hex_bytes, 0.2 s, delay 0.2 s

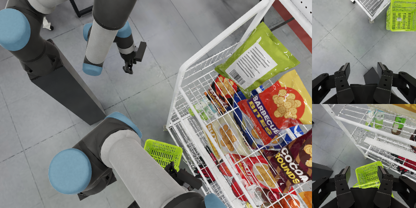R 93 1011 24, 7 81 58, 84 27 -47, 53. L -119 1073 522, 7 99 -12, -25 -10 -96, 53. Camera 1726, 0 96 29, 100 0 0

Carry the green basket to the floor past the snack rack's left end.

6358F194D84982D7786068058EBA917F7806800606
